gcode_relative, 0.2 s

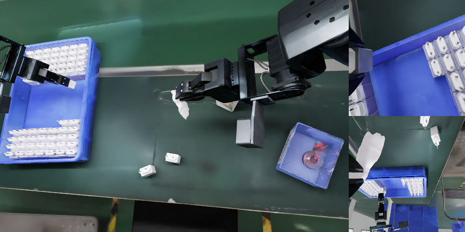R 341 -118 274, 0 87 -50, 1 50 87, 9. L 436 286 172, 12 -15 -98, 28 95 -11, 36. Camera 160 -194 715, 28 20 -94, 5 -98 -19

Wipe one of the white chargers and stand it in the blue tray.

T1 G91 G1 X0.0 Y0.0 Z0.0 A0.0 B0.0 C0.0 S0.0
T2 G91 G1 X10.2 Y22.8 Z-1.3 A2.3 B2.7 C6.8 S0.0
